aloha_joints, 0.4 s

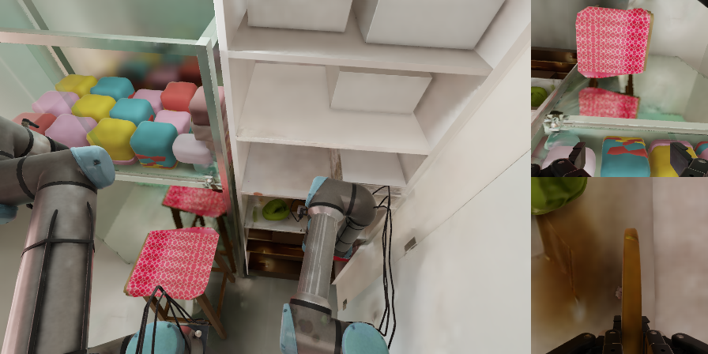R joints 75 -9 98 -236 -86 88, 723 -288 -218, 83 -16 -53, 52 -10 85, 20. L joints 108 -113 106 -109 -99 17, 379 471 402, 44 -1 -90, 2 100 0, 87. Camera -52 6 917, 64 -1 -77, 1 -100 2
[1.889, -1.965, 1.854, -1.899, -1.722, 0.304, 0.99, 1.303, -0.159, 1.704, -4.126, -1.501, 1.531, 0.23]

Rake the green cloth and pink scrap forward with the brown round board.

[1.889, -1.965, 1.854, -1.899, -1.722, 0.304, 0.99, 1.313, -0.163, 1.965, -4.366, -1.509, 1.536, 0.00]
